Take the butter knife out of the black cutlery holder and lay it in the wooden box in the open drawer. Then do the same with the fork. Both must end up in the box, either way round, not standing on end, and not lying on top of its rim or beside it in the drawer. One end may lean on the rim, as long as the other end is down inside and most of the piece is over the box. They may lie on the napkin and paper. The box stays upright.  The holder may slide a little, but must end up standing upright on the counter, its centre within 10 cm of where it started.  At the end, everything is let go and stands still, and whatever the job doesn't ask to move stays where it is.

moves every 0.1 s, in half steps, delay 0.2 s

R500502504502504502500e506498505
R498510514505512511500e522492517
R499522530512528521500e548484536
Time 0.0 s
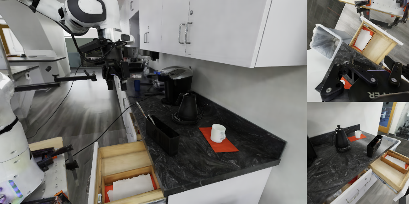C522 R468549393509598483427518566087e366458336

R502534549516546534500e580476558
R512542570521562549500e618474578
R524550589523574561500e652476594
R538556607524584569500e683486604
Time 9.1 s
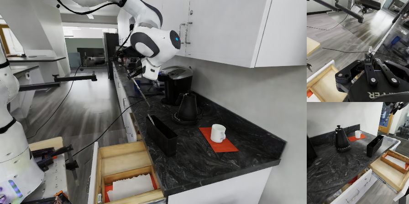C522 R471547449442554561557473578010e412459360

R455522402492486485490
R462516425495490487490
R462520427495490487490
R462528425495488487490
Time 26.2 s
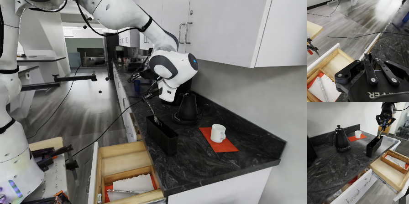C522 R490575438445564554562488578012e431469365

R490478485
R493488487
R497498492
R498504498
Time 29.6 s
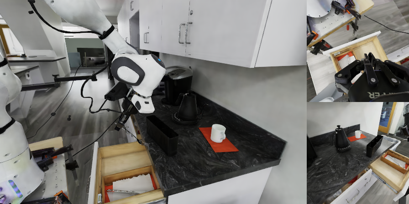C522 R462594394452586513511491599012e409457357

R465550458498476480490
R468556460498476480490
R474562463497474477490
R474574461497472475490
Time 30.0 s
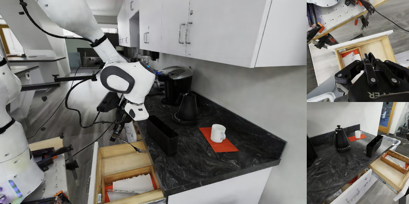C522 R458603387458590506499493600012e408457357

R477562469498476480490
R481572476498474482490
R488582481496472479490
R492596483494470479490
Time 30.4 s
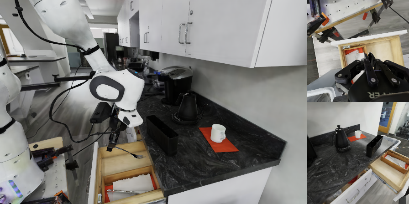C522 R456613382467594499487496599012e410458358

R491582489496476483490
R495588493499484488490
R500590498501492488490
R504600500502496486490
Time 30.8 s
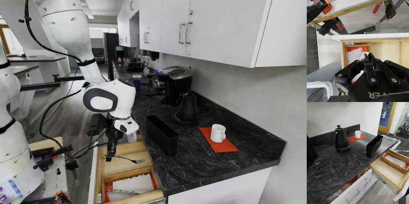C522 R455624380475597493475500597012e417461361

R502580500501498490490
R506584503504498486490
R516588504505498478490
R525596507507498473490
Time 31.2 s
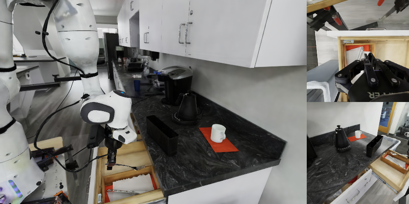C522 R455636380480598494474500597012e429468366

R517584506505498478490
R516590502505500478490
R522594505505500476490
R522582503505500478490
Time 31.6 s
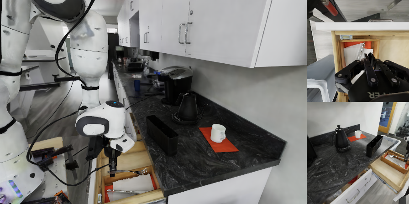C522 R457647381491600498473500596012e440478371

R516582500505500478490
R514580500505500478490
R512568497502500482490
R508558497501500488490
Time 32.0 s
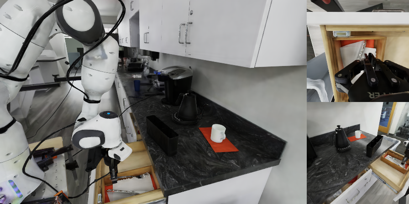C522 R459658382501600501473499596012e449491376

R508542497499500492490
R512526497499502492490
R513514495499500494516
R511506495499500494516
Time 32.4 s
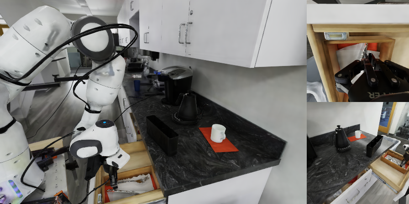C522 R459665382504600502473499596012e454500378

R509500493499500494516
R507496493499500494508
R505472493
R505450493
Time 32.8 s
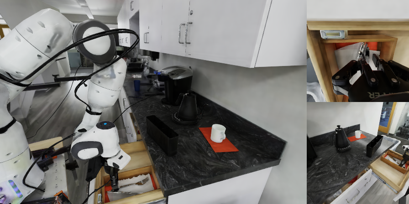C522 R460666383504600502473499596028e455501378

R507402493
R507358495
R506324497496500498531
R499352494496502500531
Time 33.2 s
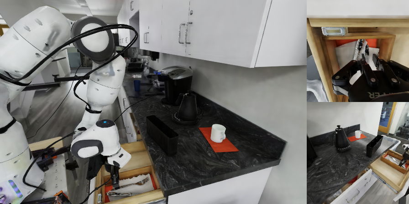C522 R462661383506600503473499596028e451495377

R497342494496502500529
R497340492496502500520
R501328494496504500511
R504332500
